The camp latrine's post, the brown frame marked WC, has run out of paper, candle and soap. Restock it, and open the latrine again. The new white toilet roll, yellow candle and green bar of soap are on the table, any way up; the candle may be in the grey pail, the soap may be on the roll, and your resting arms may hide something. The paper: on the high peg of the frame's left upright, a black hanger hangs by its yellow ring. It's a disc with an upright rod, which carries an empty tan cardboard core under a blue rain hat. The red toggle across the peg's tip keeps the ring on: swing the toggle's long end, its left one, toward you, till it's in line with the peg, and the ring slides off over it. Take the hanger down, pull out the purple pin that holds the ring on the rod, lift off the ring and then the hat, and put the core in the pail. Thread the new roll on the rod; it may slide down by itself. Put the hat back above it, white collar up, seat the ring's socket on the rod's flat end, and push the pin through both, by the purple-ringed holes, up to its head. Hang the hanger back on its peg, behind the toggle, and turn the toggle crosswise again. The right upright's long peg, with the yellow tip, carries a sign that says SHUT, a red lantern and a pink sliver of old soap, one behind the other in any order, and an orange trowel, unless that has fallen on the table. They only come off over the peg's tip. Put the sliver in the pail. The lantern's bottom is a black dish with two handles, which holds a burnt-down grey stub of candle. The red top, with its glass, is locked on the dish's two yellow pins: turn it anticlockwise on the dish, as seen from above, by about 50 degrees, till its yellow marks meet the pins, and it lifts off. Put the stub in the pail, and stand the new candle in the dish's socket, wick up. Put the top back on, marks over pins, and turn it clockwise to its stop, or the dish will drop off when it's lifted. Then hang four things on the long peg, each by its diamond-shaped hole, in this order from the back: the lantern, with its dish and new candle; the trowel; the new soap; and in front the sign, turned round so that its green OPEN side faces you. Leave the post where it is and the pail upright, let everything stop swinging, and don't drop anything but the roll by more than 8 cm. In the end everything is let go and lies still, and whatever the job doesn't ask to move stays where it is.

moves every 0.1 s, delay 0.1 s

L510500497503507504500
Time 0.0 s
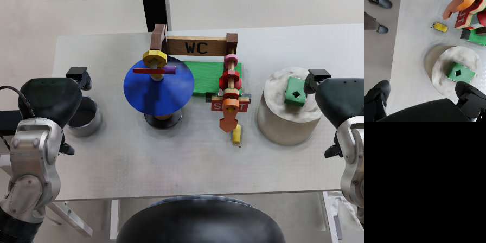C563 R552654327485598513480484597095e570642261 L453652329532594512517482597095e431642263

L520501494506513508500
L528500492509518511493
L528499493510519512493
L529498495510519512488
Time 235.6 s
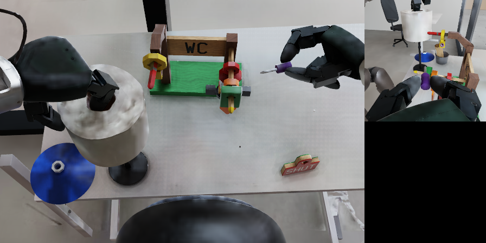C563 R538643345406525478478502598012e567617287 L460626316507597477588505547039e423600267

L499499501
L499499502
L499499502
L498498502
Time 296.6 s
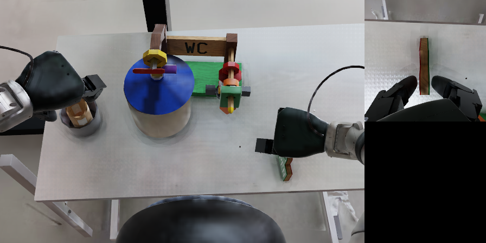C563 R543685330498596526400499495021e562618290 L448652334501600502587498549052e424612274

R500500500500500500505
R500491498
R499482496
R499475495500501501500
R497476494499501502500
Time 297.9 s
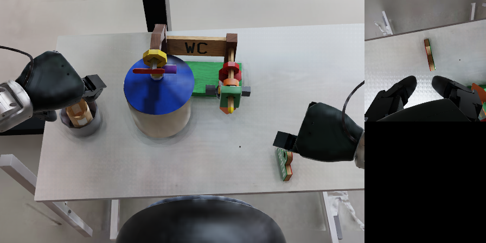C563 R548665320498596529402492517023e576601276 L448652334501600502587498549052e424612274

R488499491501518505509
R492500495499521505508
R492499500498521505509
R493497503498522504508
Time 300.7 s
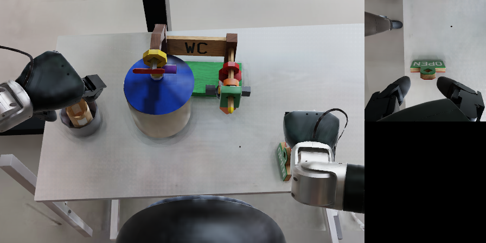C563 R546674321501600498494502600040e570622282 L448652334501600502587498549053e424612274

R495497503
R496497503
R496497503
R496497502
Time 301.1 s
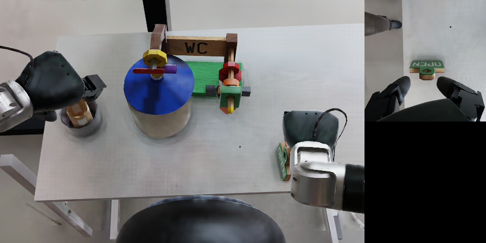C563 R546674322501600499493501600040e570622282 L448652334501600502587498549053e424612274

R497498501
R498499500
hold
hold
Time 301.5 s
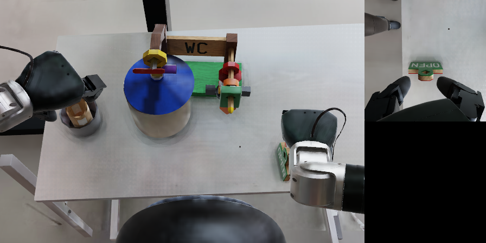C563 R545673322500600500492500600040e570622282 L448652334501600502587498549053e424612274

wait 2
R500505500
R500510499
R501511499
R501510500
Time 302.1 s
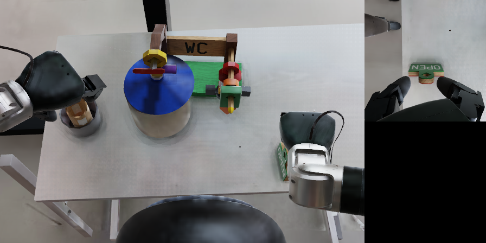C563 R544675322499600500492500600040e570623282 L448652334501600502587498549053e424612274

R501509501
R501509502
R501508502
R501506502
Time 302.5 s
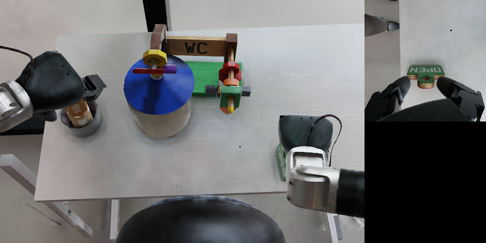C563 R544678322499600501492499600040e569625282 L448652334501600502587498549053e424612274

R501505501
R501504501
R501503500
hold
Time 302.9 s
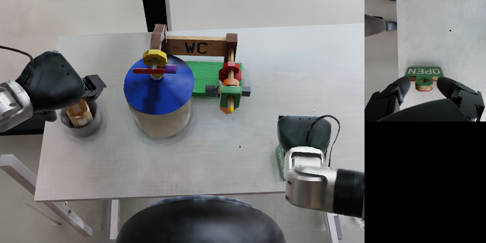C563 R544679322499600501492499600040e569626282 L448652334501600502587498549053e424612274

hold
hold
hold
R501501500500500500460
R501500500500500500460
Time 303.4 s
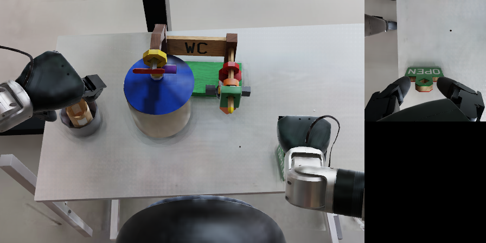C563 R544680322500600500492500600036e569626282 L448652334501600502587498549053e424612274

R501500500500500500472
R501500500500500500479
R500500500500500500479
R500499500500500500479
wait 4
R500490500
R500481501
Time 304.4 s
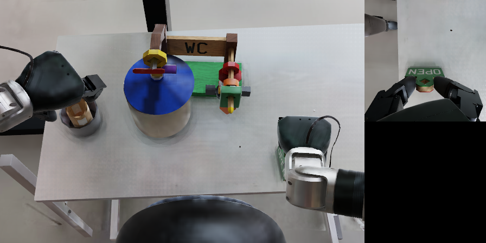C563 R544679322500600500492500600025e569625282 L448652334501600502587498549053e424612274

R498475500499494501490
R495475498499488502490
R491481498498482502490
R485486498498478502490
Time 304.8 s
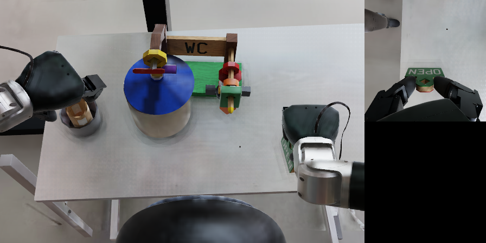C563 R545670323500600501484499599025e572618282 L448652334501600502587498549053e424612274

R483489500498476502490
R483491500498476501490
R483492500498476501490
R485491501498476501490
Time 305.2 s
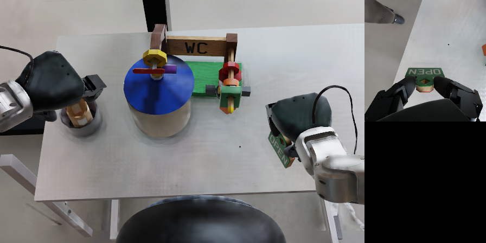C563 R539665324497600499457499591025e574610280 L448652334501600502587498549053e424612274

R487490502499476501490
R487489502499476502490
R487489501499477502490
R487488501499477501490
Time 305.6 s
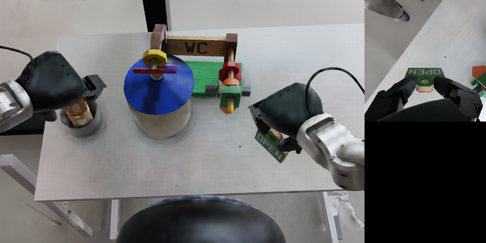C563 R535662324496600498434499575025e574606279 L448652334501600502587498549053e424612274

R486488501500477501490
R486488501500477500490
R483490500500477500490
R480492499501477500490
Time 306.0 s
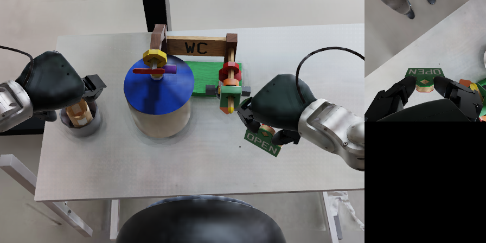C563 R530658324496600496416499554025e574604280 L448652334501600502587498549053e424612274

R476494500502477500490
R475494502502479500490
R481494503502485501490e492506510
R485494506503489501490e492506509
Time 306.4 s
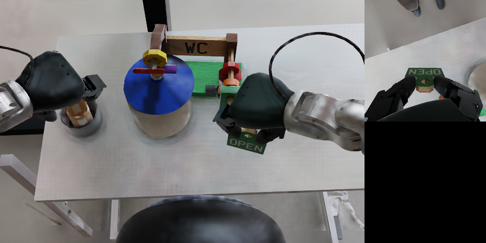C563 R522657324499600496404500528025e570604284 L448652334501600502587498549053e424612274

R485495508503490501490
R485495509503489501490
R488494509503491502490
R491493507502494502490
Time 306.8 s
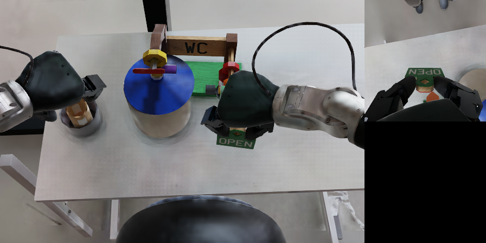C563 R518657325500600499401500515025e567606287 L448652334501600502587498549053e424612274

R493494508502497502490
R494494510501497502490
R495495512501497502490
R495494512501497502490
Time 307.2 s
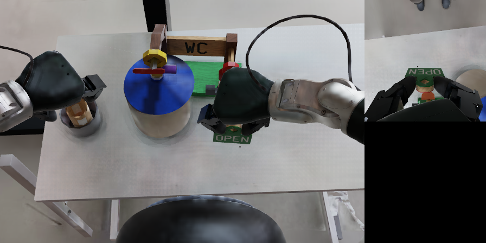C563 R517657327500600500400500509025e565606289 L448652334501600502587498549053e424612274

R496494509501498502490
R497494506
R497494504
R496494503
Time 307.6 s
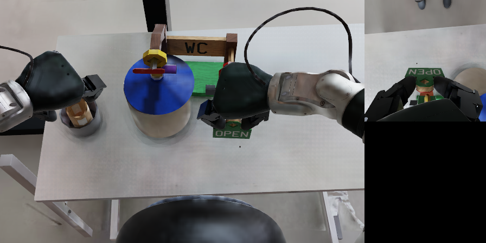C563 R517657329500600500400500506025e563606291 L448652334501600502587498549053e424612274

R495494503
R495494503
R496495502
R497497501
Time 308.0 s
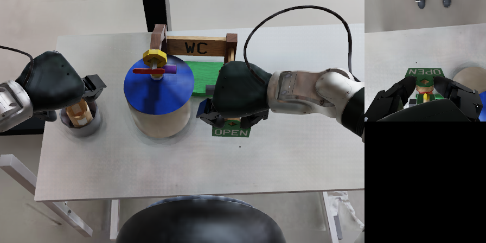C563 R516657329500600500400500506025e563606291 L448652334501600502587498549053e424612274

R498498501
hold
hold
hold
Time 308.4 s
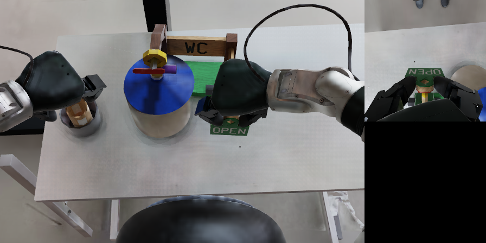C563 R515656330498600501400498507025e563606291 L448652334501600502587498549053e424612274

hold
R500500502
R500501504499501499490
R500501507
R501501508
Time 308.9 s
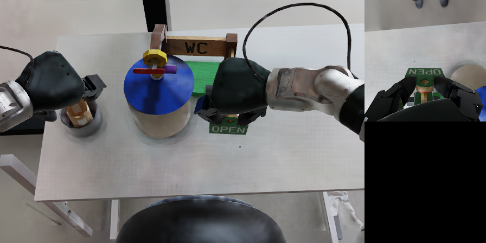C563 R515656331498600500400498507025e562606292 L448652334501600502587498549053e424612274

R503501509
R503501509
R503500511
R503499511
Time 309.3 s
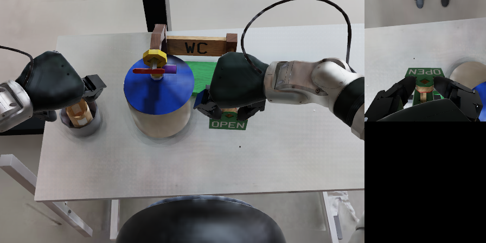C563 R515656333499600499400499507025e560607293 L448652334501600502587498549053e424612274

R503499510
R502499510
R502499507
R502501506
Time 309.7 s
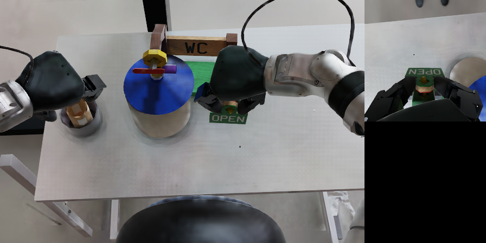C563 R515656336499600499400499507025e557608295 L448652334501600502587498549053e424612274

R502503506
R502502505
R503502503
R502502500
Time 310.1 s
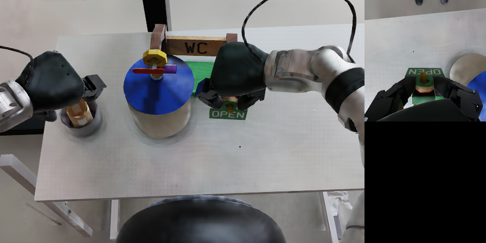C563 R515656338498600500400498508025e555608296 L448652334501600502587498549053e424612274

R502502500
R502502500
R502502500
R502502500
R501502500
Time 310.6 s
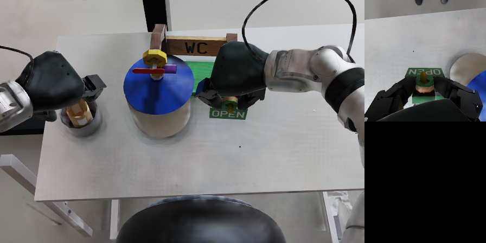C563 R516656338498600500400498508025e555609296 L448652334501600502587498549053e424612274

hold
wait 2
R500500500500500499524
R501500500500500499524
R500500500500500499520
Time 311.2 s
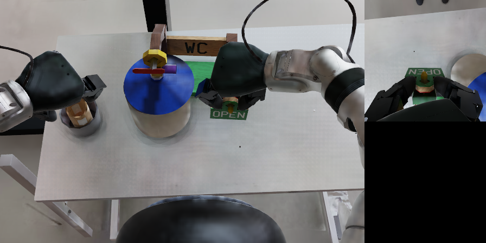C563 R516657338499600500400499508028e555609296 L448652334501600502587498549053e424612274

R500500499500500500512
R499497501500500500509
R498494502500500500507
R500485502500500500506
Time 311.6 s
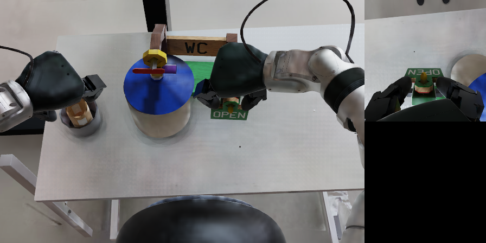C563 R516657338500600500400500507037e555608296 L448652334501600502587498549053e424612274

R500476500500501501505
R505473498499503502505
R508475496498505504500
R521483495499508504500
